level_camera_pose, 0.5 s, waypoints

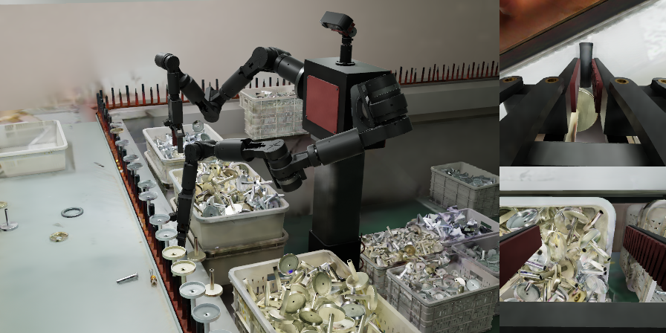R -296 711 2148, 2 100 2, -34 -1 94, 86. L -236 915 1669, -15 99 1, 7 0 100, 12. Camera 935, 0 34 94, 100 0 0
R426678787502600502466499594086 L441729667485599501507500600012

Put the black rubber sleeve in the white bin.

L434701706465593513543504590006
